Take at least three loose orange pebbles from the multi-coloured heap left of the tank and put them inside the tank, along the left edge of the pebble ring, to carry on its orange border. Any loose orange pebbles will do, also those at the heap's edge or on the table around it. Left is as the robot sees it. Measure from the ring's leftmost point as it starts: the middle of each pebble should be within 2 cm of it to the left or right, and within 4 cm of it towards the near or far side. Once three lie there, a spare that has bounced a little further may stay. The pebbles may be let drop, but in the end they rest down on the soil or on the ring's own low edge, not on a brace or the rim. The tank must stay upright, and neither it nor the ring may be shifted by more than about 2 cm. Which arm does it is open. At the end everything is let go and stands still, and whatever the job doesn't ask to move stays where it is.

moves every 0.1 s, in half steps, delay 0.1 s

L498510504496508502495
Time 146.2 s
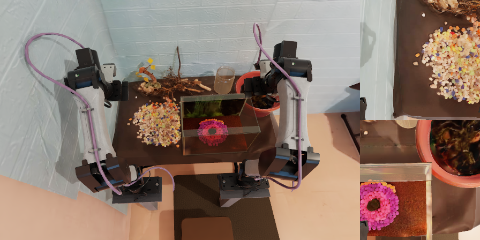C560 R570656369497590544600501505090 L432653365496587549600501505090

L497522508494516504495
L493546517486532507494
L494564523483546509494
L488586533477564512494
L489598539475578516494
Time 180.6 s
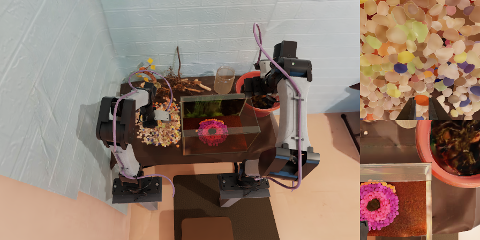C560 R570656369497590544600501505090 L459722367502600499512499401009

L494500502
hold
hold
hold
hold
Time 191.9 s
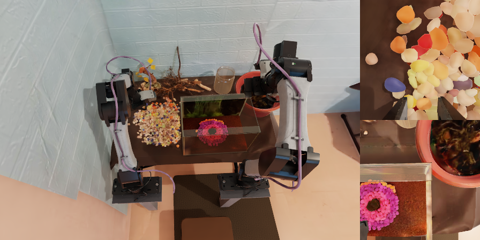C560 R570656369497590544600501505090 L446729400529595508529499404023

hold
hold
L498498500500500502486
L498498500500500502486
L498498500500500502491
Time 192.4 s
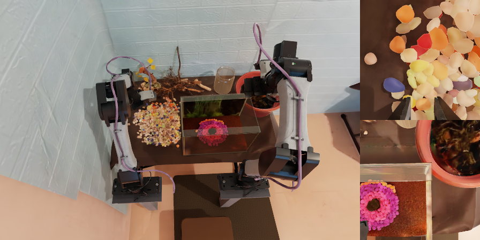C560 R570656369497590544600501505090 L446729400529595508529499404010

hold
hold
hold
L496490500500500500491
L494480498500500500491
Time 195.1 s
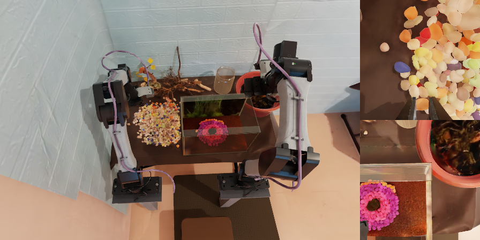C560 R570656369497590544600501505090 L444721400528596508529500404010

L511452489
L519422485502502502500
L540386471507506508500
L557364462511506513500
L575358451511508517500
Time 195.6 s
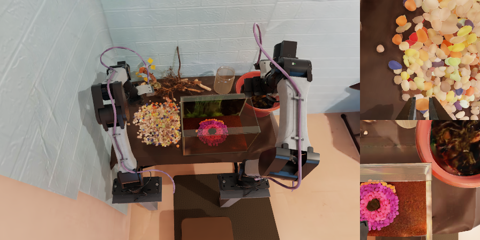C560 R570656369497590544600501505090 L449708396527596509526502404010

L576368439507506520500
L571384431503504520500
L565392431502500522500
L570392435504500522500
L576390437506500522500
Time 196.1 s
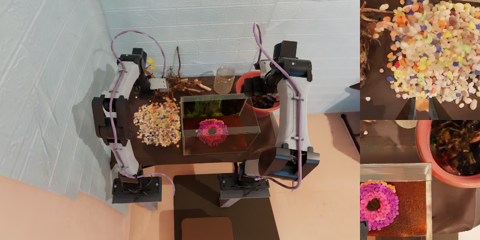C560 R570656369497590544600501505090 L467684385519597513516510402010

L588406434505500518500
L597424429503498516500
L605452430501496512500
L612468434501494510500
L614482440501494508500
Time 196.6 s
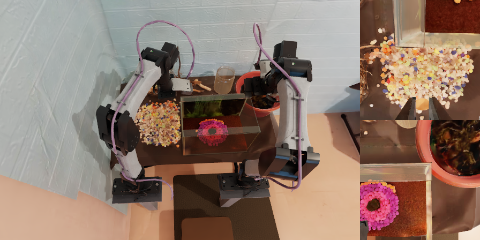C560 R570656369497590544600501505090 L491671370514598512506512401010

L619492448500492506500
L611532460499492508500
L604570469497490512500
L569610487497490514500
L542638505497488516500
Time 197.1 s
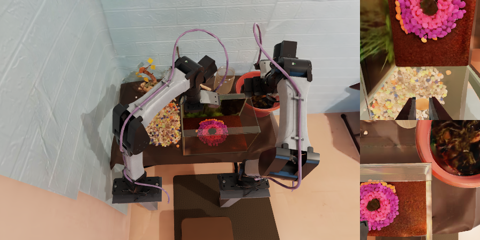C560 R570656369497590544600501505090 L514680356508599506502506400010

L517654519501488516500
L512654531507490512500
L514642527513494507500
L516628525514496503500
L518606525516496501500
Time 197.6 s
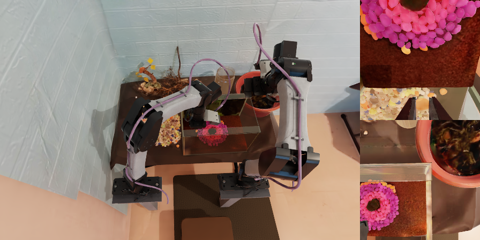C560 R570656369497590544600501505090 L512706355499600502505502400010

L518592523516498501500
L518570521516498501500
L513558519514498501500
L511540517512498501500
L507532516510496501500
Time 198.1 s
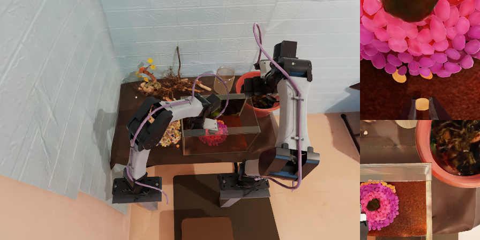C560 R570656369497590544600501505090 L513719356499600506505506400010

L505522514508496501500
L503518510506498504500
L503516508506498504514
L501514508504498506511
L498514506504498506506
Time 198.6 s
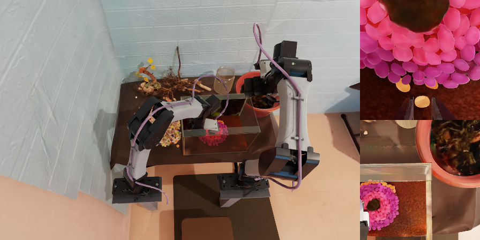C560 R570656369497590544600501505090 L514720357500600507505507400021

L498514506504498506500
L500510506504498504500
L500506504
L500502504
hold
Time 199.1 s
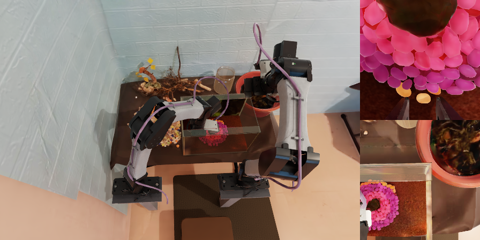C560 R570656369497590544600501505090 L514722357498600509506509401021

hold
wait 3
L500488500
L502474502
L502444504498500498500
L507416510
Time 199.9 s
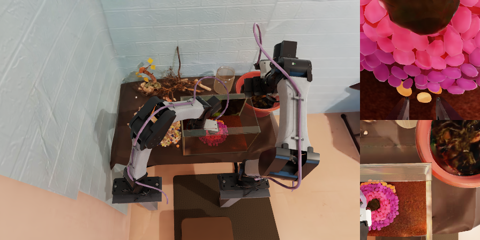C560 R570656369497590544600501505090 L514721357497600508506509401021

L509380511499500492500
L507356508499502490500
L502338498499502488500
L499332492499502486500
L495334480499504484511
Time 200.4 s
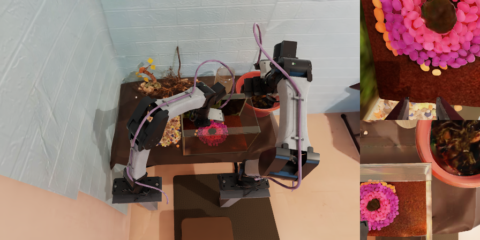C560 R570656369497590544600501505090 L518698361502599511507511401021

L490340475499504484511
L486356475501504484537
L486366477503504484531
L484390479503504486537
L485408481503504486521
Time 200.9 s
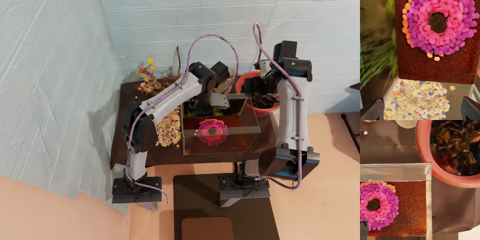C560 R570656369497590544600501505090 L519674360510598515508514401070

L487428485503504488519
L489440487501504490509
L491452489501504490505
L493462490501504490500
L493472492501504492500
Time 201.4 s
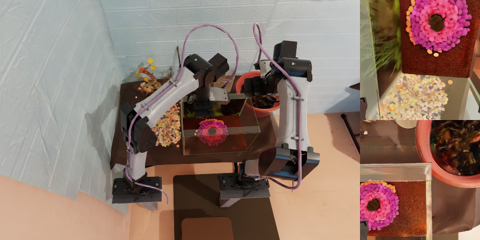C560 R570656369497590544600501505090 L518668359512598515508514401089

L496472494501504492500
L496472494501504492500
L496472494503502492500
L498472494503502492500
L500476496503502492500
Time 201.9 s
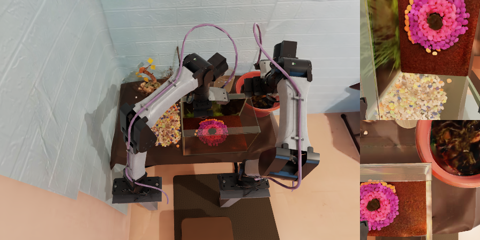C560 R570656369497590544600501505090 L517666359513598515507514401089

L500484498502502494500
hold
L502504502
L502504502
L502504502
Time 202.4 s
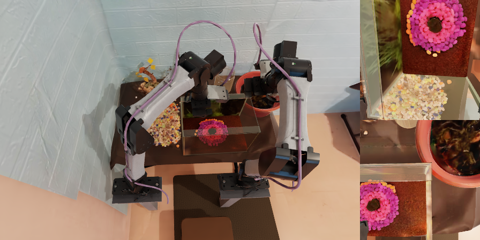C560 R570656369497590544600501505090 L517664358516597516507515401089

L502504502
L502504502
L502504502
L502504502
L502504502
L502504502
L502504502
L502504502
L502504502
L502504502
L502504502
L502504500
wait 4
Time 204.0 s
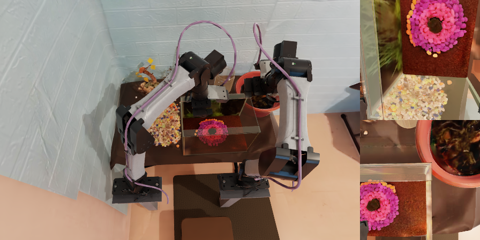C560 R570656369497590544600501505090 L517664358516597516507515401089

done
